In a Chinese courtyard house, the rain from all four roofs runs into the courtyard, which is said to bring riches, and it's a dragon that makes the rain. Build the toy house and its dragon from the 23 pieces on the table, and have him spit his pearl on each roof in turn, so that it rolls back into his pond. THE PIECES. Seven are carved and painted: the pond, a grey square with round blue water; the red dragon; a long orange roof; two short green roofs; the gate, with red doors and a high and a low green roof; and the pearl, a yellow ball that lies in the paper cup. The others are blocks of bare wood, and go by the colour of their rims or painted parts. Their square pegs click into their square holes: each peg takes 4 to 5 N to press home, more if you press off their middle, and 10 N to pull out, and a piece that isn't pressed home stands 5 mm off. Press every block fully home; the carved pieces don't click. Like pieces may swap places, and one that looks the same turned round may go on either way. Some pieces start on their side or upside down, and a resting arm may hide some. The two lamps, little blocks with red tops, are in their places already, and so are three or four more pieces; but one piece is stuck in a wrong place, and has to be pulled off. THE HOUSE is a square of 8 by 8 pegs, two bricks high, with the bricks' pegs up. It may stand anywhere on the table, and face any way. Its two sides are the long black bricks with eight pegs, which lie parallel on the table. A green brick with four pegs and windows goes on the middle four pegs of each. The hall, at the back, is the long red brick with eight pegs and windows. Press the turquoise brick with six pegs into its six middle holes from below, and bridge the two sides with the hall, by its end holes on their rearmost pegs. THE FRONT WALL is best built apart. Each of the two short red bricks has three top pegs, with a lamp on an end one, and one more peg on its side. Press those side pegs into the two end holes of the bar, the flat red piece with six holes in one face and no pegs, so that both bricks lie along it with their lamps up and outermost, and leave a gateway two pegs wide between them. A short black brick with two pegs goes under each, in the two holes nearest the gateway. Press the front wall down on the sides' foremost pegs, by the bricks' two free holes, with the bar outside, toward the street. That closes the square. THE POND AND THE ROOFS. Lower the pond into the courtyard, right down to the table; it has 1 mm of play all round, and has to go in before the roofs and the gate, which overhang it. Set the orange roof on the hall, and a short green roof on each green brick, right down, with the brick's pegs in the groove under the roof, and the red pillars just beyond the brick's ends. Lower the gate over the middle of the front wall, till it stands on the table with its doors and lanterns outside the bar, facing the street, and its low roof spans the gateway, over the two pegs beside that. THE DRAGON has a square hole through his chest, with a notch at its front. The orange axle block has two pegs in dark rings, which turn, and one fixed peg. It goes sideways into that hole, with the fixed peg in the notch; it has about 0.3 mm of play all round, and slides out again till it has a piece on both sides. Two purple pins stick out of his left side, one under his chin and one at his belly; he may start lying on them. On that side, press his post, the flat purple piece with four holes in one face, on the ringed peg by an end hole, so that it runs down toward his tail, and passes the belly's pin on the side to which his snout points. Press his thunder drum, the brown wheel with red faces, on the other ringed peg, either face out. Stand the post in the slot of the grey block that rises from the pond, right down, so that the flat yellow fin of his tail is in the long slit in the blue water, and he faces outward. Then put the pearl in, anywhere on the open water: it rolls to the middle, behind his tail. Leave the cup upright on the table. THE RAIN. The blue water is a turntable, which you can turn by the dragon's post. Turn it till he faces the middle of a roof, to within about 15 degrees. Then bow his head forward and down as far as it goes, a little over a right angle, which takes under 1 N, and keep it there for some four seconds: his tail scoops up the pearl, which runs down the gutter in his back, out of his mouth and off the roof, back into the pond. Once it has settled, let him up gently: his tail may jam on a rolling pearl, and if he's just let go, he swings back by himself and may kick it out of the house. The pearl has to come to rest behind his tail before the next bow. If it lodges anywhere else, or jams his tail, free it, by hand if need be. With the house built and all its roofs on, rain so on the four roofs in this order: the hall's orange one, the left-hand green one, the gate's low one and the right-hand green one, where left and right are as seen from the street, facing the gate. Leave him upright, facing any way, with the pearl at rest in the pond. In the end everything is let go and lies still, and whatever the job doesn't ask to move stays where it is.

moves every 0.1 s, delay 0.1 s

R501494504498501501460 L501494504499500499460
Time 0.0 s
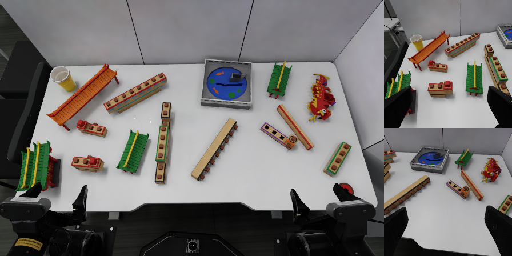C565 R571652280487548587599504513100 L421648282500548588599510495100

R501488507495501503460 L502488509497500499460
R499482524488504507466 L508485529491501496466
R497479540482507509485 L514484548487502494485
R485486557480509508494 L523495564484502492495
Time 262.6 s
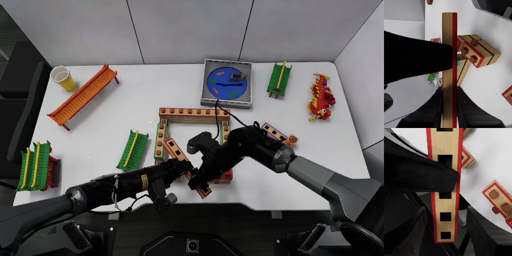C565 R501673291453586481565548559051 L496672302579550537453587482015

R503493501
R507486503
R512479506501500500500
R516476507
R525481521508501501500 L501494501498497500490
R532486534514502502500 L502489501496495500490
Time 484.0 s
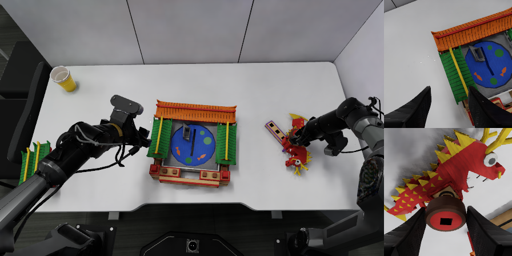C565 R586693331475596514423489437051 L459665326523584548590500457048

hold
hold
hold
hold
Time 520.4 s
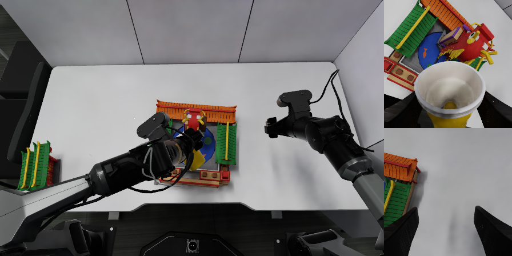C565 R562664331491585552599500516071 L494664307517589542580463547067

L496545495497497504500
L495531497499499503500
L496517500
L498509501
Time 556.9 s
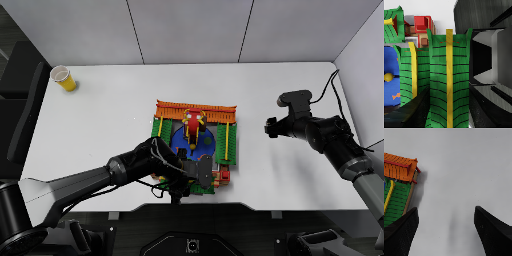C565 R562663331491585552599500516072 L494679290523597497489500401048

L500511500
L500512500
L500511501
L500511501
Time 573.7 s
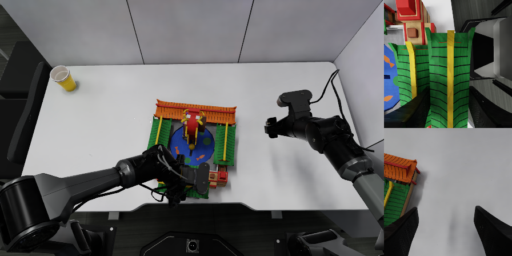C565 R562663331491585552599500516072 L490689290517599497485499401048

L500500500500500500490
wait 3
L500494500
L500488500
L500479500
L500471500
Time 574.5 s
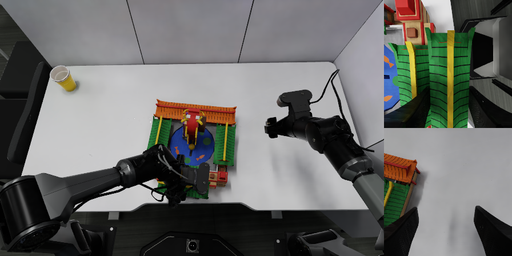C565 R562663331491585552599500516072 L490688289515599495485498401048

L501465501
L502462503502499497490
L503461504503499497490
L504460505503499496490
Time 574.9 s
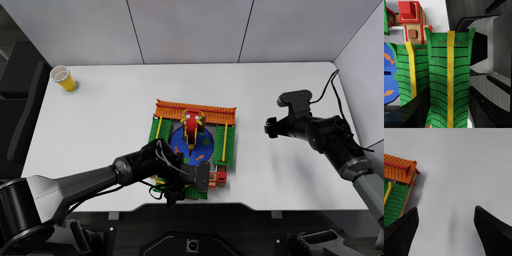C565 R562663331491585552599500516072 L489680288513599493485494401048

L507464509504498495490
L509469512504496494490
L511480512504496493490
L512488512504497493490
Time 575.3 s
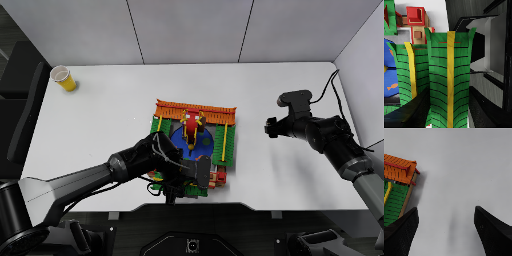C565 R562663331491585552599500516072 L489675290511599492488494401048

L513493511505499492490
L514496510505500492490
L513495509505500492490
L513494508505500492490
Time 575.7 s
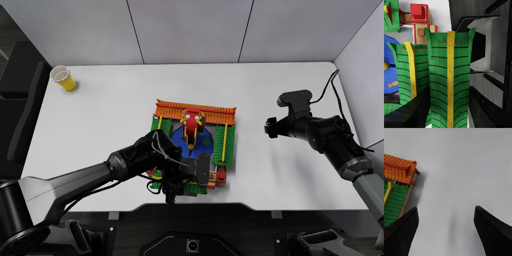C565 R562663331491585552599500516072 L488675290511599493489494401048

L513494508505500493490
L513494508505500493490
L513494508505500492490
L512494509505500492490
L512494509505500493490
L513494508505500493490
L513494508505500492490
L512494508505500492490
L512494508505500493490
L513494508505500493490
L513494508505500493490
L512494509505500492490
L512494509505500492490
L512494509505500493490
L513494508505500493490
L513494508505500493490
L513494508505500493490
L512494509505500493490
L512494509505500492490
L512494509505500492490
L513494508505500493490
L513494508505500493490
L513494508505500492490
L512487509505500493490
L512480509505500493490
L510484507504501495490
L507489506504503497490
L507495506504502497490
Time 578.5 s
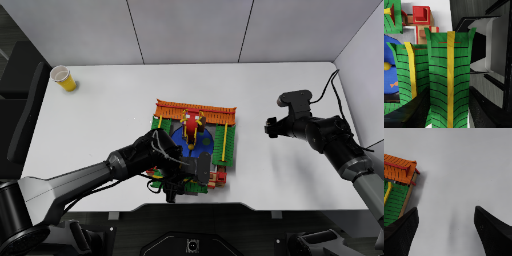C565 R562663331491585552599500516072 L488674290510599493489494401048

L510499507505502495490
L511498507505501494490
L511496507505501494490
L510494506504501494490
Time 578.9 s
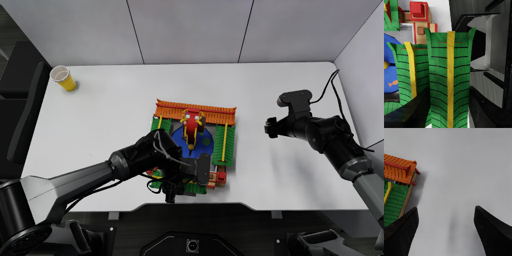C565 R562663331491585552599500516072 L488675290509599492488494401048

L510494506504501494490
L510494506504501494490
L510494507505501495490
L510494507505501495490
L510494506504501494490
L510494506504501494490
L510494506504501494490
L510494507504501494490
L510494507504501494490
L510494507504501494490
L510494507504501494490
L510494506504501494490
L510494506504501495490
L510494506504501495490
L509494507504501495490
L509494507504501495490
L509494507504501495490
L509494507504501495490
L509494506504501495490
L509494506504501495490
L507495504503501496490
L505495502502501497490
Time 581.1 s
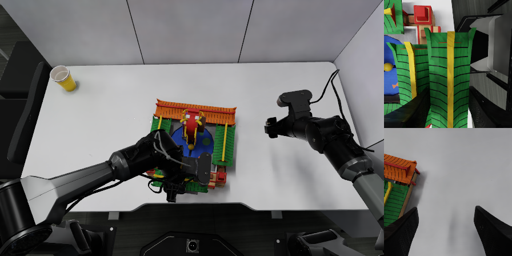C565 R562663331491585552599500516072 L489675291511599495488496401048

L504495502502500497490
L504495501
L504495501
L503494500
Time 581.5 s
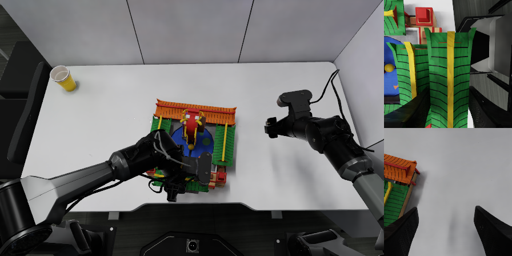C565 R562663331491585552599500516072 L490675292512599495488497401048

L503494500
L503494500
L503494500
L503494500
L503494500
L503495500
L503496500
L503497501
L502498501
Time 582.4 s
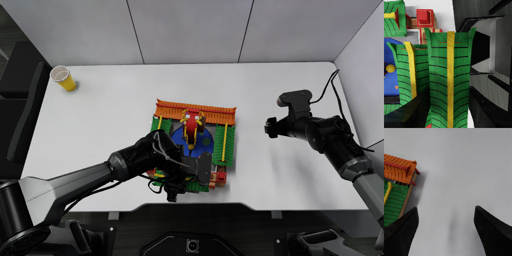C565 R562663331491585552599500516072 L490674292513599496487498401048

L502498500
L502498500
L502498501
L502498501
L502498501
L502498501
L502498501
L502498501
L501498500
L501498500
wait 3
L500502499499501501490
L500504499
L500507499
L500509499
L500512499
L499515498
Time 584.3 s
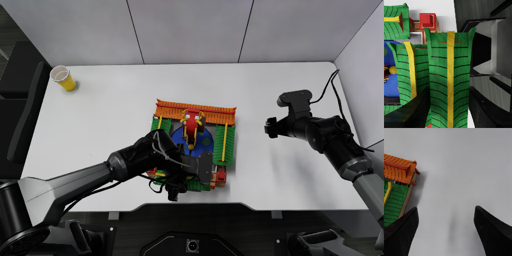C565 R562663331491585552599500516072 L491674292515599497487499401048

L497517497498501503490
L497517497498501503490
L497516497498501503490
L497519497498501503490
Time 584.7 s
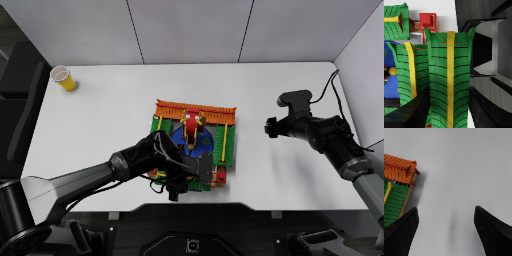C565 R562663331491585552599500516072 L491676293515599498487499401048

L500500500500500500490
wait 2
L500502500
L496504497498500503490
L492507494496500505490
L490508492495500507490
L488510491494500509490
L489509492495500508490
L492507494496500506490
L494505496497500504490
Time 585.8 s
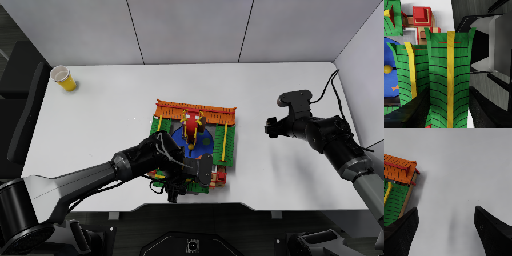C565 R562663331491585552599500516072 L490677291511599495487496401048

L494505497498500504490
L494505497498500504490
L494505496497500504490
L494505496497500504490
L494505497498500504490
L494505497498500504490
L494505496497500504490
L494505496497500504490
L494505497498500504490
L494505497497500504490
L494505496497500504490
L494505497498500504490
L494505497498500504490
L494505496497500504490
L494505496497500504490
L494505497498500504490
L494505497498500504490
L494505496497500504490
L494505496497500504490
L494505497498500504490
L494505497498500504490
L494505497497500504490
L496506498499500502490
L499507499500500501490
L499508500
L498511499
L497513498
L496514498
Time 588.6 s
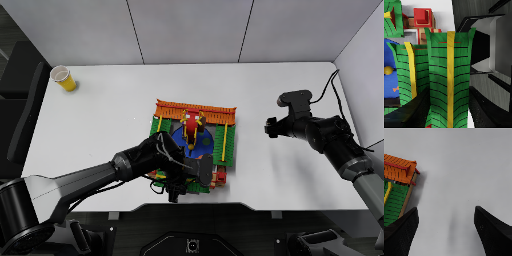C565 R562663331491585552599500516072 L490678291512599496487497401048

L496515498
L496516498
L496515498
L496515498
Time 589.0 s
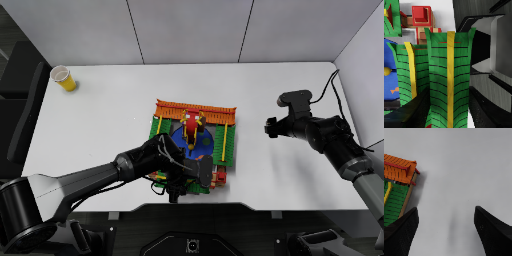C565 R562663331491585552599500516072 L490680291512599496487497401048

L496515498
L496515498
L496515498
L495516497
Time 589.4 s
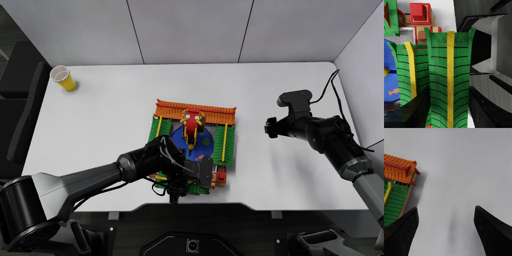C565 R562663331491585552599500516072 L491683291511599496487497401048

L495515497
L495515497
L496515498
L496515498
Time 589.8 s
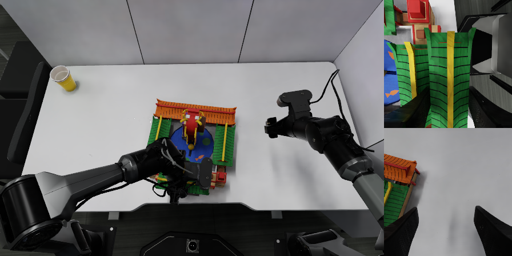C565 R562663331491585552599500516072 L490685291511599496487497401048

L496515497
L495515497
L495514497
L495515497
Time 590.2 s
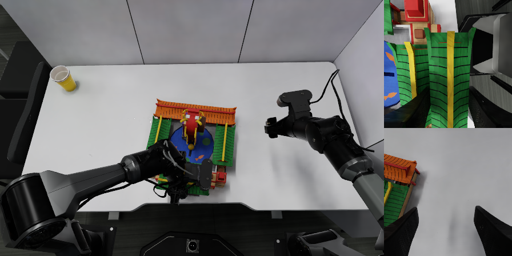C565 R562663331491585552599500516072 L490688291511599496487497401048

L495516497
L495515497
L494514496497500503490
L492514495497500503490
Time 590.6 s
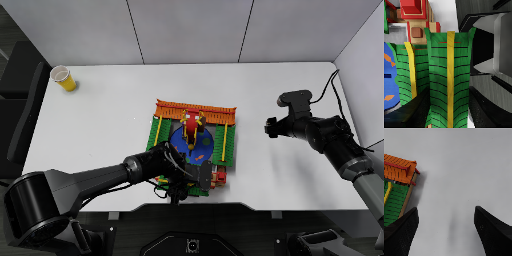C565 R562663331491585552599500516072 L490690291511599496487498401048

L491513495497500504490
L490514494496500505490
L489514492496500505490
L488514492496500506490
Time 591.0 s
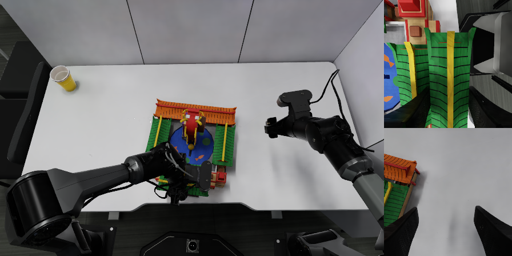C565 R562663331491585552599500516072 L490692292511599496487497401048

L486515491495500506490
L485516490495501507490
L485516490495501507490
L500500500500500500490
hold
L499502499
L499502499
R500500500500500500460 L499502499499500501514
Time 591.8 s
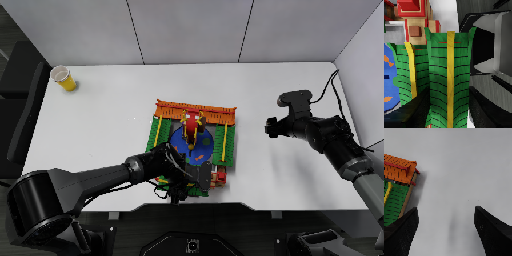C565 R562663331491585552599500516072 L490692292511599496487498401048

R500500500500500500460 L499502499499500501512
R500500500500500500460 L498502499500500501510
R500500500500500500461 L498502498
R500500500500500500474 L497503498
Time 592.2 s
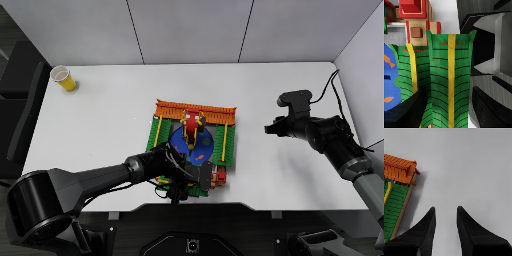C565 R562663331491585552599500516008 L491691292511599496486498401059

R500500500500500500492 L497503499
L497503499
L497503499
L497503499
L497503499
L497503499
L497503499
L497502499
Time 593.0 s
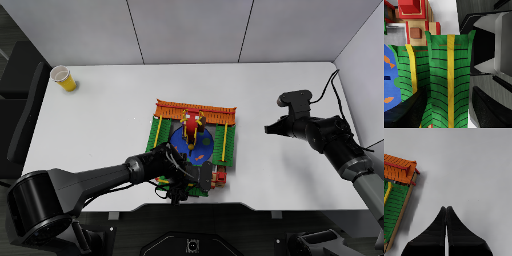C565 R562663331491585552599500516000 L491691292511599497486498401059

R497491501 L496494499
R495482503 L496486499
R477467503499501501500 L495475500
R459458503498502501500 L494467500
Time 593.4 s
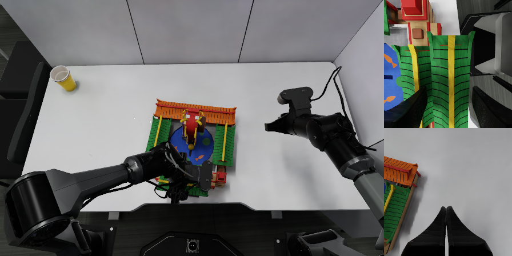C565 R560658333491585553599501516000 L491688292512599497486499401059

R438463499497505501500 L485468504498496499500
R428474495497507501500 L477472508497491497500
R423487488499510501500 L459473515497481491500
R422495485501512501500 L445472518497473486500
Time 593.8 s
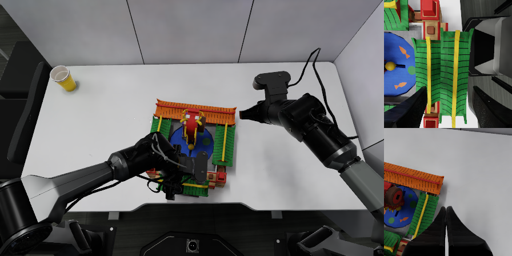C565 R533646332491584553599504511000 L482676297519598500500500400059

R422503480503514502500 L435474514499466481500
R424509476505515502500 L433476511502463479500
R429521472507515501500 L439480506506462479500
R434530471508515500500 L445483504510463479500
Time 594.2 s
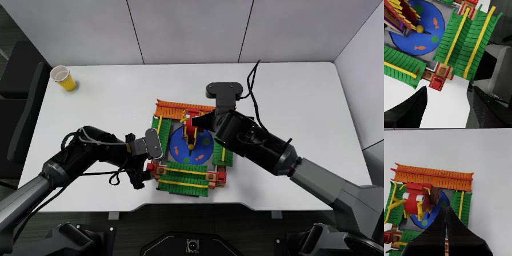C565 R509648325496582558600506499000 L462669301535593512537498407059

R453539478506514498500 L457486502511468483500
R470544485504513496500 L466488500511473486500
R489537494502510494500 L479489500508481491500
R500527500501508494500 L488491499505488494500
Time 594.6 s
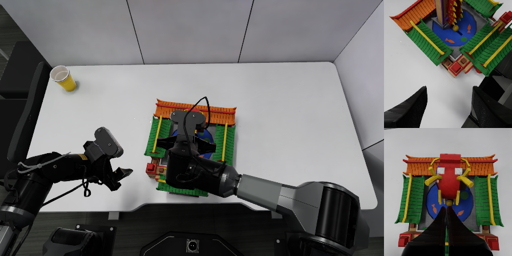C565 R495662319505579561599504487000 L448664302541584537566501425059

R503514501501504496500 L495494499502494496500
R504505501501502497500 L499498499500497497500
R503502501501502498500 L501501497
R503502500501501497500 L503502496
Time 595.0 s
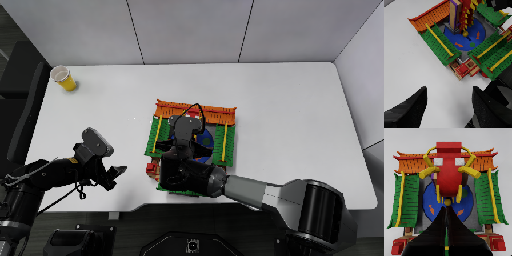C565 R495665319507579561599503485000 L447662302541581542570502428059

R503502500501501497500 L503502496
R503502500501501497500 L503502497
R503502500501501497500 L502502497
R503502500 L502502497
R503502500 L502502497
R503502500 L503502496
R503501500 L503502496
L503502496
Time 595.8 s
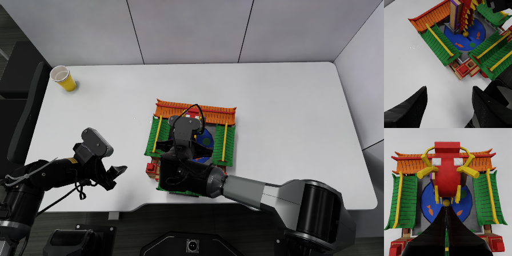C565 R495665319510578562599501484000 L447662302540581542570502428059

L502502497
L502502497
L502502497
L502502497
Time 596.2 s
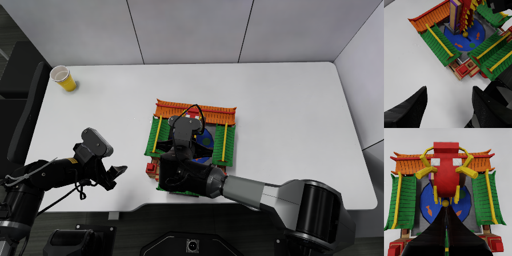C565 R495665319510578562599500484000 L447662302541581542570501429059

L502502497
L502502497
L501502498
L501501498
L501501498
L501501498
L501501498
L501501498
L502501498
L501500499
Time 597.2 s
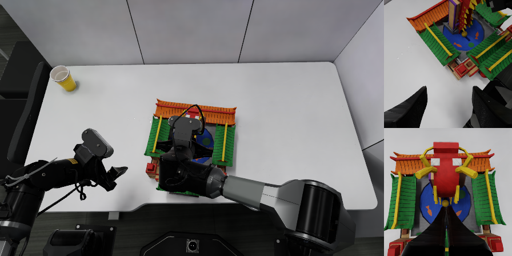C565 R496665319510578562599500484000 L447663302542581541570500428059

R500500500 L501500499
R500498500
R500498500
R500498500
R499498500
R499498500
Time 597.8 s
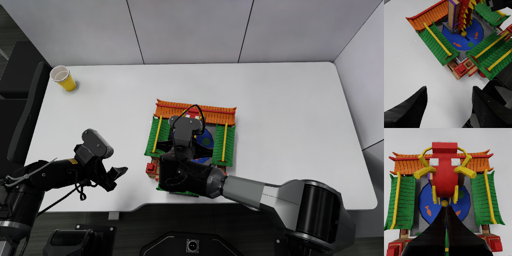C565 R496665319510578562599500483000 L447663301542581540570500428059

R499498500
R498498500
R499498500
R499498501
R498498501
R498498501
R498498501
R499498500
R499498501
R499498500
R499498500
R499498501
R499498500
R499498500
R499498500
R499498500
R499498500
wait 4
R500504504499500501500
R500508509497500501500
R500512513496499501500
R500516516495499502500
R499508518496499502500
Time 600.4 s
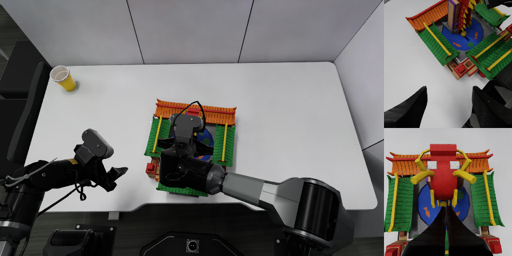C565 R497667322511580559599499483000 L447663301542581540570500428059

R499499520
R499492521
R501490522500499501500
R502492523
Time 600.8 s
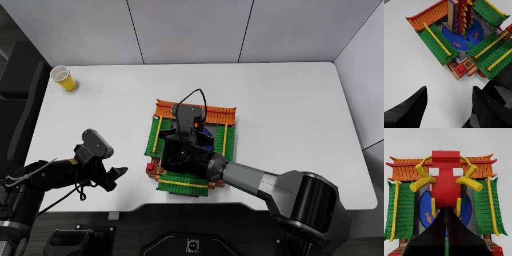C565 R497665328509581558599500484000 L447663301542581540570500428059

R503494524501500500500
R504496525
R505498525
R505499526
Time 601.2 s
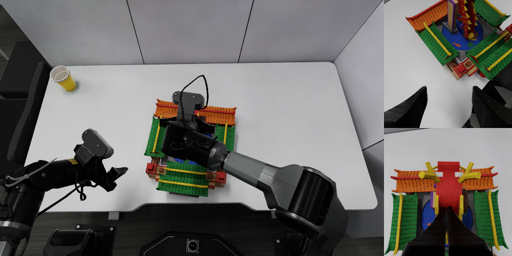C565 R498662336509580559599501484000 L447663301542581540570500428059

R505500526
R504502526500500500500
R504504526
R504509525
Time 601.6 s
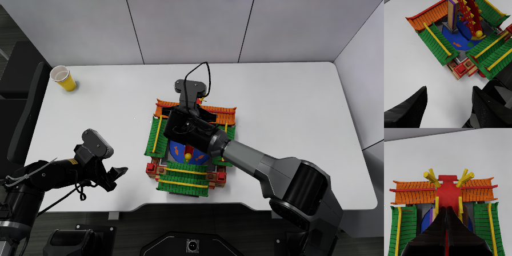C565 R499661344510580560599500483000 L447663301542581540570500428059

R504513525501500500500
R503518523
R502521521
R501522517
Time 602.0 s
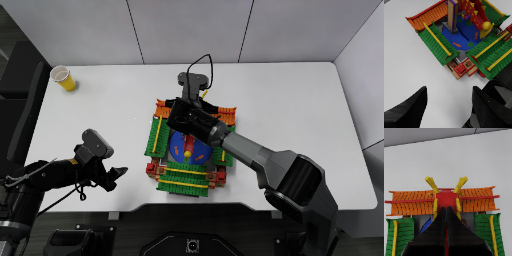C565 R501664350510579561599501483000 L447663301542581540570500428059

R501523513
R500518508
R500514504
R501511502
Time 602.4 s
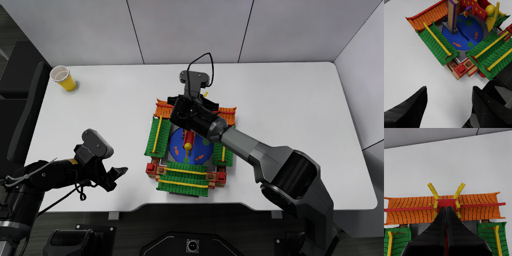C565 R501667353510579561599501483000 L447663301542581540570500428059

R500510501
R500510501
R500509500
R501509501
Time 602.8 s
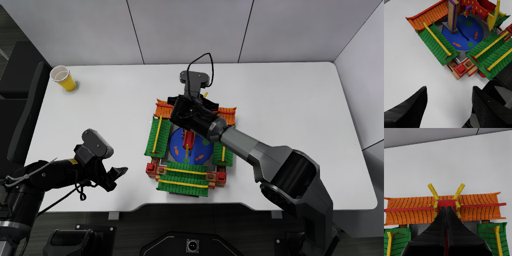C565 R501667353510579561599501483000 L447663301542581540570500428059

R501509501
R501509501
R500509500
R500509500
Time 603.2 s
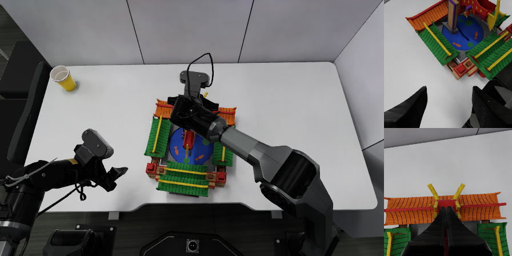C565 R501668353510579561599501483000 L447663301542581540570500428059

R500508500
R500507500
R500507500
R500506500
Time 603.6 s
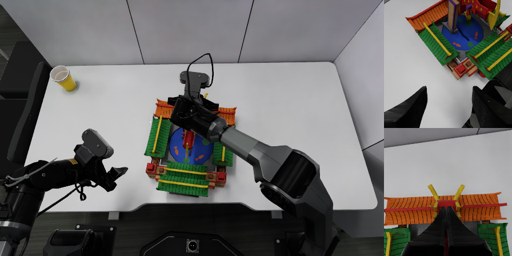C565 R501668353510579561599500483000 L447663301542581540570500428059

R500506500
R500506500
R500505500
R500505499
